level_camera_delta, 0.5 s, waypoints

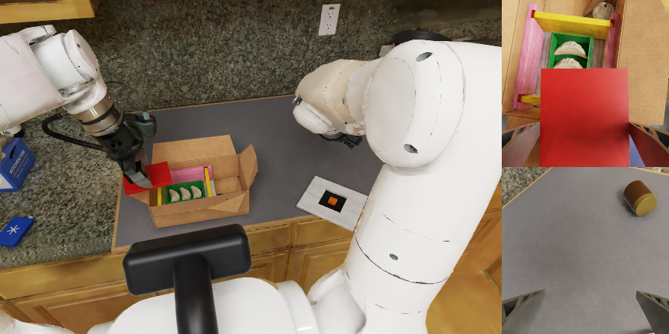R 219 523 665, 33 72 62, 75 19 -63, 78. L -236 514 508, 24 97 8, 33 0 -94, 70. Camera 735, 0 69 72, 100 0 0

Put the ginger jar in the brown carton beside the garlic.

R572525517516491480501 L538500493500513500459
